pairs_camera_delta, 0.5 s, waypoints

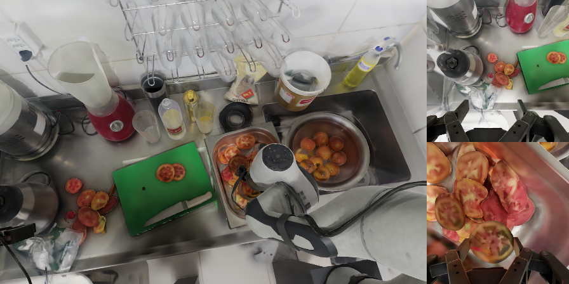R 135 156 908, -1 36 93, 80 56 -21, 78. L -463 207 607, -3 10 99, 99 -15 5, 88. Camera 1207, 0 -35 -94

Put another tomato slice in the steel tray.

R: position x=-1 y=-2 z=+7 rotation rx=+0.2 ry=+0.4 rz=+0.0 grip=-1 | L: position x=+0 y=+0 z=+0 grip=-1
